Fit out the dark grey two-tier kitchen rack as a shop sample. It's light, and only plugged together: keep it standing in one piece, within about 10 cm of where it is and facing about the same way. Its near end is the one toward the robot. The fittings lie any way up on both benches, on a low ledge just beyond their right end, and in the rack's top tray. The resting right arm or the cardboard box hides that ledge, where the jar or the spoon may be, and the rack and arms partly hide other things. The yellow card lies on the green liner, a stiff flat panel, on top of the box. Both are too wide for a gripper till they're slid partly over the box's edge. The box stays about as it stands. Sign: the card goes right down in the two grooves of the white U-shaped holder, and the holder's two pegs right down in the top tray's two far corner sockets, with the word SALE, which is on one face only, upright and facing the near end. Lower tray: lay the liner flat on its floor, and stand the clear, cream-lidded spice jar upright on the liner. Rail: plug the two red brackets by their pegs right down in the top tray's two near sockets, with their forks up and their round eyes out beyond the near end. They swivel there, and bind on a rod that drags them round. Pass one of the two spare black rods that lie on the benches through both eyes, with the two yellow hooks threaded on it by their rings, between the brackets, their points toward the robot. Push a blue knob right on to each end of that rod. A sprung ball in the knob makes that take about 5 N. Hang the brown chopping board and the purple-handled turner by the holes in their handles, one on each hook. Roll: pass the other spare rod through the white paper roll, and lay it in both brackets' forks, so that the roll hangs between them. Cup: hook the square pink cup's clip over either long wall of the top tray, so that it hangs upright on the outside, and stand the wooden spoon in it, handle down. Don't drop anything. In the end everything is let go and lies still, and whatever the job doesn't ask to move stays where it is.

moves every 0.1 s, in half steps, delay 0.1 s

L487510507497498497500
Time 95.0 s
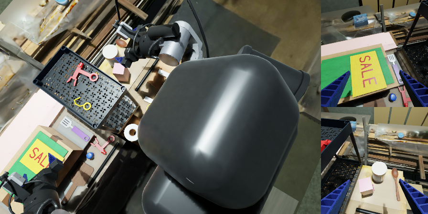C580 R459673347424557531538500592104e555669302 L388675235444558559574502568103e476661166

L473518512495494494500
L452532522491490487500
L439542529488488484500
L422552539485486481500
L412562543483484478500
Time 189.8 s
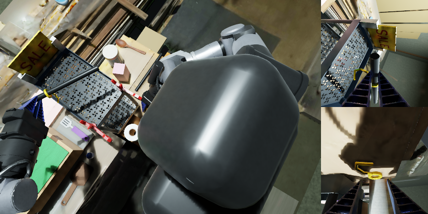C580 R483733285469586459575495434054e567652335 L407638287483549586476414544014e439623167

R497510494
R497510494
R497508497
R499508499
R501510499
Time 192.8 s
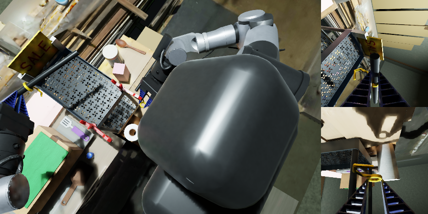C580 R478705294451567444569491429029e578642341 L399628288471548583468414539014e436618170

R475398564465518524490
R473398563465520524490
R473396560465520524490
R472396555462518524490
R468394554461518525490
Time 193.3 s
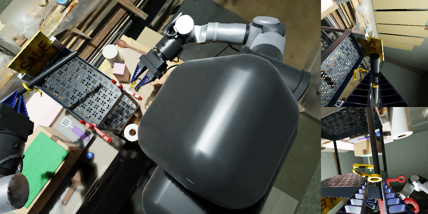C580 R472678308430533437560480423029e584644336 L399628288471548583468414539014e436618170

R463394548461518525490
R460394542462518527490
R456392535459518527490e469546463
R452392531459516527490e462548459
R448392523458516528490
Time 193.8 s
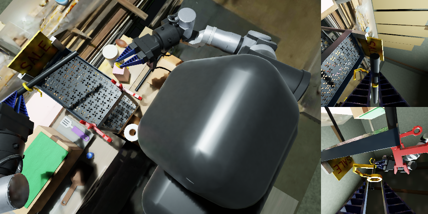C580 R461651319417493445554464424029e579653328 L399628288471548583468414539014e436618170

R445396518459516527490
R453410511464512523490
R457418510468510521490
R459442497477508516490
R460458486484504512490
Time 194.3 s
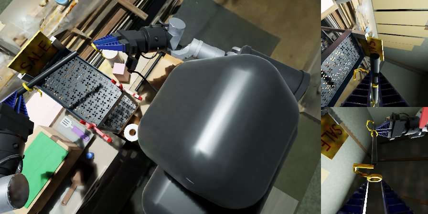C580 R449628323416461463553451431029e568663319 L399628288471548583468414539014e436618170

R468478480491502505490
R473492479
R486498485
R495496494
hold
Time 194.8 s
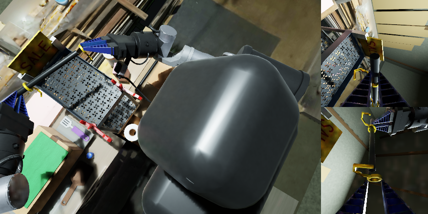C580 R443624320417456467554449433029e561665316 L399628288471548583468414539014e436618170

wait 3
R490504498503500503490
R480508496505500506490
R487504498503500506490
hold
hold
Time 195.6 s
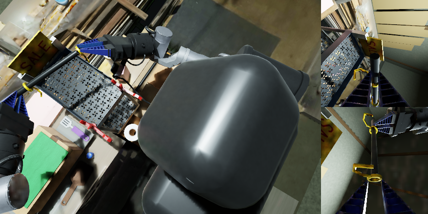C580 R440625319418455466555452432029e558666315 L399628288471548583468414539014e436618170

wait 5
R496500496
R493500493
R495502494
R495504494
R493502493
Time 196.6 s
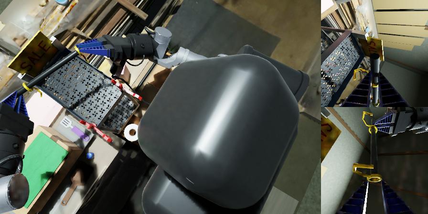C580 R439625319418454466555453432029e557666314 L399628288471548583468414539014e436618170

R492502491
R492502491
R489502491e498496510
R489502491e498496510
R491504490
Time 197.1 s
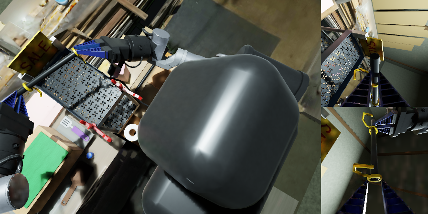C580 R437625317418454466555453431029e556666315 L399628288471548582468414539014e436618170

R492504491
R489502491
R489502491
R493502493
R497504497
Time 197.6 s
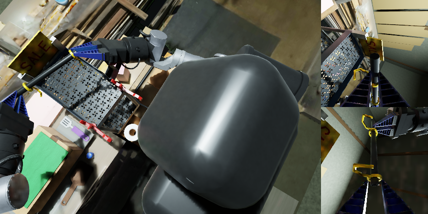C580 R436625316418454466555453432029e554666315 L399628288471548582468414539014e436618170

hold
hold
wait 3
R484500485
R468500475
R453500461
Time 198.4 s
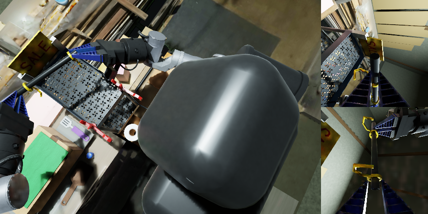C580 R433625314418454466555453431029e552666314 L399628288471548582468414539014e436618170

R445502458
R445500455
R446500460
R460502469e467492503
R473502479501500499490e480492510
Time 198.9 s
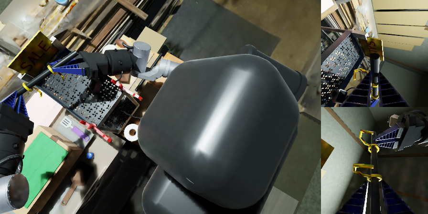C580 R420625304418454466555453431029e542666310 L399628288471548582468414539014e436618170

R485504489
R496500498
hold
hold
R500502500500500500516
R500502500500500500516
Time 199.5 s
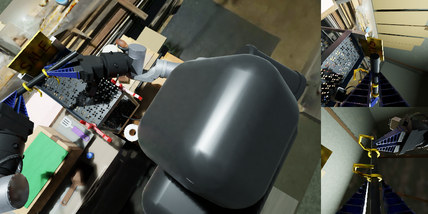C580 R418625302418455465555453431030e540665311 L399628288471548582468414539014e436618170

R500502500500500500514
hold
hold
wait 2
R512494516
R527488529
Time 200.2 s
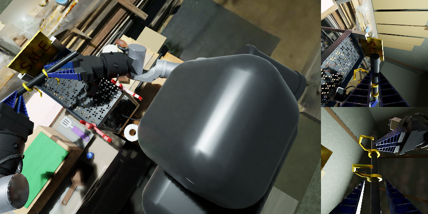C580 R418625302418455465555453431044e540665312 L399628288471548582468414539014e436618170

R534478542
R534470545
R535456550
R535446552
R542458534514496501500
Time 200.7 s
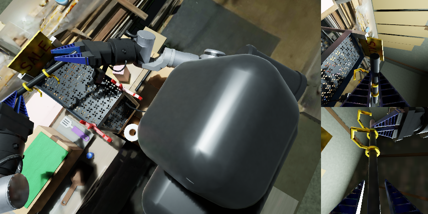C580 R426618312418455465555453432044e548662320 L399628288471548582468414539014e436618170

R549476518526490498500e542460570
R565498500540484496500
R577512486551480494500
R584538485554476491500
R587556485556476490500
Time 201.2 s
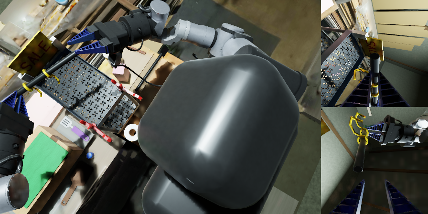C580 R442616313423472442564474428044e559651337 L399628288471548582468414539014e436618170

R581580491553478487491
R578592490549478485491
R570596493542482483495
R563592491536484483500
R553578489530486486500
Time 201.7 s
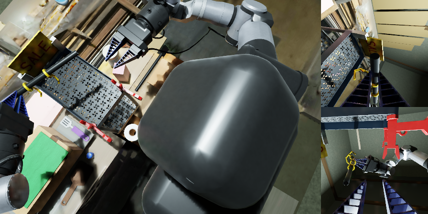C580 R462638310436511424576496435036e570637347 L399628288471548582468414539014e436618170

R543564493525488488500
R531544496517492492500e511494500
R521530497512494495500e509500498
R509510498
hold
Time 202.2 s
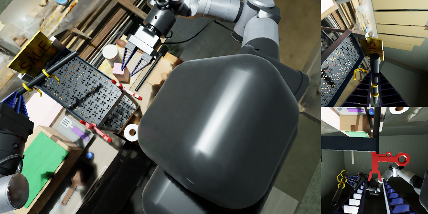C580 R471650309444529423581500441036e574634348 L399628288471548582468414539014e436618170

hold
hold
L515498489496496493490
L529496479492494488490
L552488465485490481490
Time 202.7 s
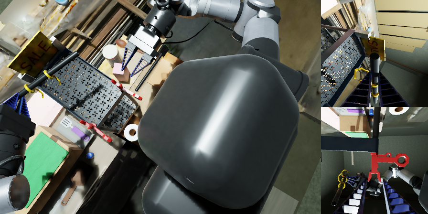C580 R471650308444529422581501442036e574634348 L400629286471551581464416541014e436617169

L567488455478486474490
L584486444474484469490
L593490436472482463490
L598498435470482465490
L596506433470482465490e494470514
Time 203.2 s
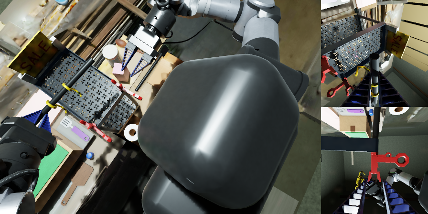C580 R471650308444529422581501442036e574634348 L421628272480575562435442549014e435605167

L596520433469482463490e495478513
L595524437470482462490
L592540437472482463490
L589552437473482465490
L588562436470482465490
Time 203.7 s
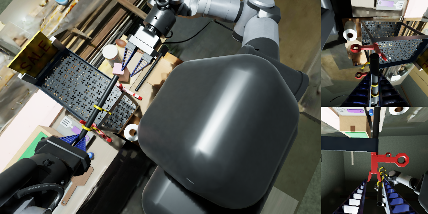C580 R471650308444529422581501442036e574634348 L446635254501593538413483545014e434599168

L585564438472484466490e509496478
L570562449477486472490e511498476
L557558458480488475490
L531560477487494482490
L506562495495496491490
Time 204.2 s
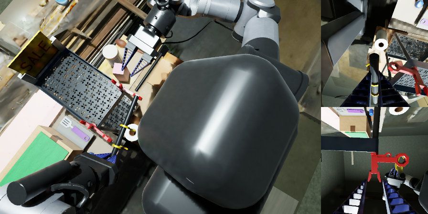C580 R471650308444529422581501442036e574634348 L464651242522596519407515534014e436601164

L497550503
L497538503
L497520503
L499506501
hold
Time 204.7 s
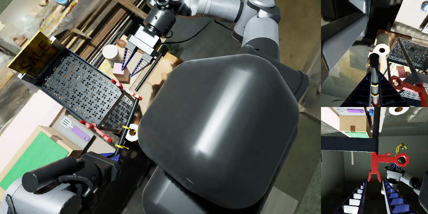C580 R471650308444529422581501442036e573634348 L463660242524595518407518532014e437606163

hold
hold
R488506487500494497500
R476514474499488493500
R473514465497488494500
R474514466499492496500
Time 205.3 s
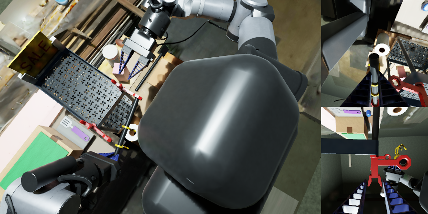C580 R468652305449531420584498446036e569634349 L463660242525595518407518532014e437606163

R480512469
R481510471
R491504481500498500464
R498500491499498501464
R500498500499500501479
